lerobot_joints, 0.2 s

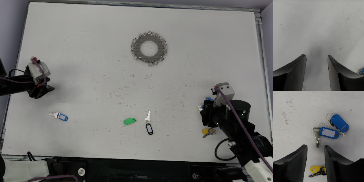R joints 9 61 30 -23 -2 -2, 248 -263 66, 60 12 -79, 20 -98 0, 30. L joints 26 102 65 -46 45 79, 337 371 70, 40 -58 -71, -83 -56 -1, 41. Camera 158 17 767, 22 0 -97, 4 -100 1
{"right_j1.pos": 8.9, "right_j2.pos": 60.7, "right_j3.pos": 30.2, "right_j4.pos": -23.2, "right_j5.pos": -1.8, "right_j6.pos": -2.3, "right_grip.pos": 34, "left_j1.pos": 26.3, "left_j2.pos": 101.8, "left_j3.pos": 64.7, "left_j4.pos": -45.7, "left_j5.pos": 45.2, "left_j6.pos": 79.3, "left_grip.pos": 46}

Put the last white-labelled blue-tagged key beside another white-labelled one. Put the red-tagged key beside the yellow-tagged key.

{"right_j1.pos": 8.9, "right_j2.pos": 60.7, "right_j3.pos": 30.2, "right_j4.pos": -23.2, "right_j5.pos": -1.8, "right_j6.pos": -2.3, "right_grip.pos": 34, "left_j1.pos": 31.6, "left_j2.pos": 107.5, "left_j3.pos": 72.2, "left_j4.pos": -54.2, "left_j5.pos": 47.8, "left_j6.pos": 87.2, "left_grip.pos": 48}
